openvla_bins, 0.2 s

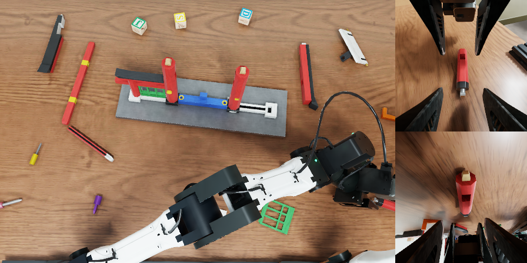R 477 163 831, -48 13 87, -33 89 -32, 53. L 407 147 849, 81 45 38, -34 89 -31, 54. Camera 885, 1 -33 -94

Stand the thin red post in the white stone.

128 128 128 128 128 128 149 137 132 133 128 129 128 150
